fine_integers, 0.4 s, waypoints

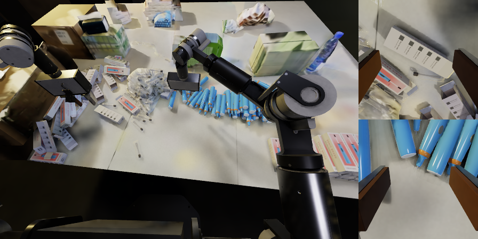R 719 -180 128, 31 -7 -95, -16 -99 2, 47. L 589 273 219, 3 -1 -100, -7 100 -1, 55. Base. Head 0 46. Camera 209 -177 686, 52 5 -85, 2 -100 -5
71889,-17969,12780,30443,-2436,4877,4716,58873,27292,21852,-1157,31144,-107,5513,0,0,0,-6,7973

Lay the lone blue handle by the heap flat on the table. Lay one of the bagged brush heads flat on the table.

73552,-8402,7284,30337,-2852,5831,4688,58892,27298,21848,-1166,31140,-110,5557,3,-8,17,-1,7974
